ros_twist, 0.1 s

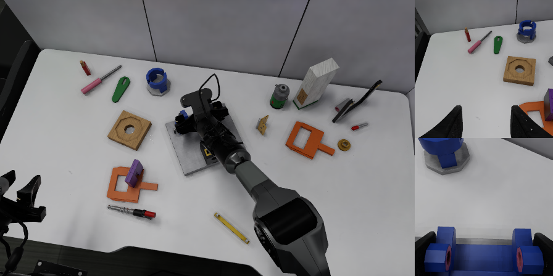R 502 55 71, 62 38 -69, 52 -85 0, 80. L 196 320 291, 80 8 -59, 1 -99 -13, 40. Camera 101 -46 870, 38 6 -92, 16 -99 0

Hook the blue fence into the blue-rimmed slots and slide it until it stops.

right_twist: {linear: {x: -0.008, y: 0.008, z: 0.004}, angular: {x: 0.00, y: 0.00, z: 0.00}}
right_gripper: {position: 0.039}
left_twist: {linear: {x: 0.143, y: 0.056, z: -0.025}, angular: {x: 0.06, y: 0.19, z: 0.08}}
left_gripper: {position: 0.039}
